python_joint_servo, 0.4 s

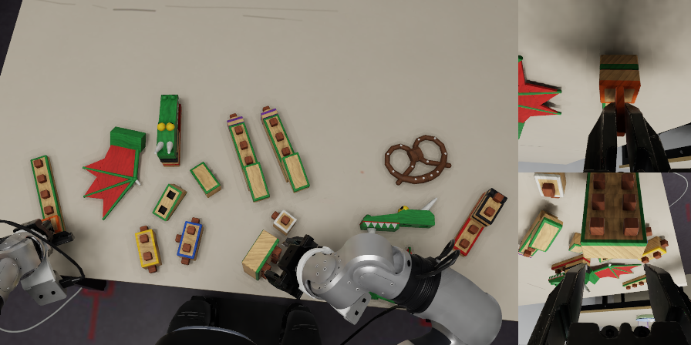R joints -85 -66 45 -31 -38 -73 44, 203 -49 166, 22 44 -87, -89 46 0, 45. L joints -56 111 -78 -7 54 -26 -20, 237 359 51, 46 19 -87, -40 91 -1, 6. Camera 99 -30 919, 30 3 -95, 9 -100 0
right.servo_j([-1.484, -1.152, 0.793, -0.547, -0.663, -1.281, 0.774])
right.gripper.move(0.045)
left.servo_j([-0.971, 1.933, -1.358, -0.118, 0.945, -0.448, -0.349])
left.gripper.move(0.006)

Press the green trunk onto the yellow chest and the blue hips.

left.servo_j([-0.966, 1.933, -1.365, -0.123, 0.947, -0.433, -0.346])
left.gripper.move(0.020)
